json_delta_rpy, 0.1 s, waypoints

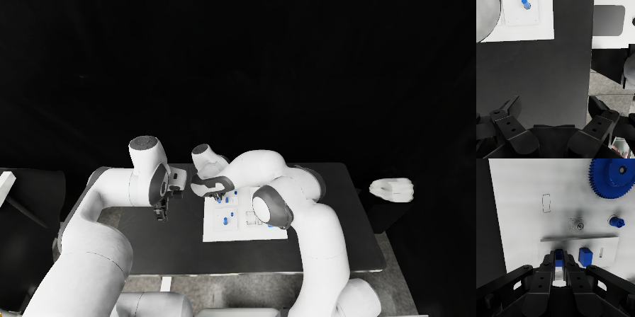R 535 82 40, -10 -19 -98, 4 -98 19, 9. L 331 247 307, -2 1 -100, -100 1 2, 85. Camera -111 21 1093, 65 -3 -76, -2 -100 2

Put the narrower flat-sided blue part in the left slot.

{"right": {"position": {"x": -4.2, "y": -7.9, "z": -6.0}, "rotation": {"roll": 10.9, "pitch": -5.4, "yaw": -0.9}, "grip": 0.00}}
